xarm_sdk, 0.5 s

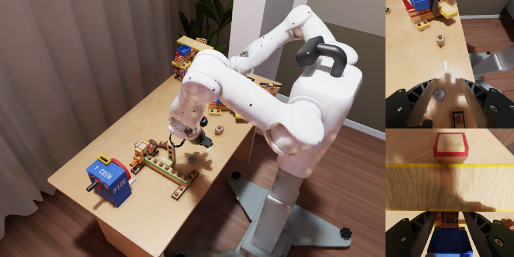R 410 -262 32, 9 7 -99, -56 83 1, 49. L 353 100 101, -4 -50 -87, -100 8 0, 49. Camera -79 816 1036, 39 -58 -71, -83 -56 0
right.set_servo_cartesian([409.7, -261.8, 32.3, 179.6, 6.2, -146.2])
right.set_gripper_position(514)
left.set_servo_cartesian([353.5, 99.7, 101.1, 179.9, -29.8, -94.7])
left.set_gripper_position(515)

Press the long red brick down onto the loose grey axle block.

right.set_servo_cartesian([410.9, -262.1, 26.3, 180.0, 6.1, -145.8])
right.set_gripper_position(72)
left.set_servo_cartesian([353.5, 99.6, 101.1, 179.9, -29.8, -94.6])
left.set_gripper_position(524)
